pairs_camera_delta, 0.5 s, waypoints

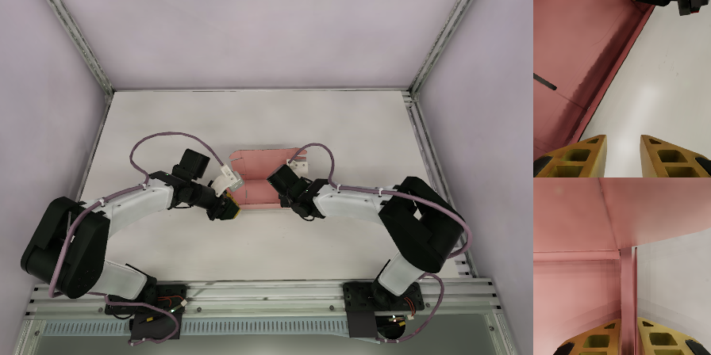R 83 40 911, -1 -12 99, 100 -1 1, 6. L -85 87 846, 70 32 63, 43 51 -74, 20. Camera 852, 0 -49 -87

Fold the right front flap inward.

R: position x=+1 y=+1 z=+1 rotation rx=-0.4 ry=+0.5 rz=-0.2 grip=-4 | L: position x=-12 y=+7 z=-1 rotation rx=-15.6 ry=-5.2 rz=-21.2 grip=+1
